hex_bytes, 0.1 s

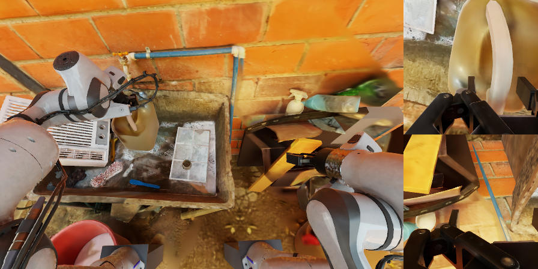R 363 549 214, 0 88 48, -100 1 -3, 89. L -291 652 463, 11 96 26, -98 15 -13, 56. Camera 950, 4 89 46, 100 -5 0

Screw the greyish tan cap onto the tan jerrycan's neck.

800800800800800800000800800800800800800D41
